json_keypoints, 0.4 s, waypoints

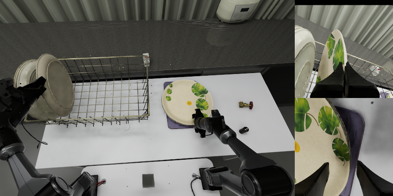R 262 -270 62, 35 2 -94, -93 -10 -35, 45. L 370 402 368, 96 -15 -25, -3 -90 43, 3. Camera 4 5 865, 47 -3 -88, -6 -100 0
{"right": {"points": [219.9, -271.8, 173.8, 292.3, -266.3, 72.9, 231.9, -272.7, 50.1]}, "left": {"points": [255.1, 419.8, 398.4, 369.4, 391.3, 373.1, 370.1, 411.7, 363.3]}}

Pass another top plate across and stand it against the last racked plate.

{"right": {"points": [214.5, -274.7, 152.1, 287.7, -267.1, 51.7, 226.8, -273.9, 28.3]}, "left": {"points": [266.0, 457.0, 389.9, 376.4, 420.9, 358.1, 378.3, 439.2, 350.2]}}
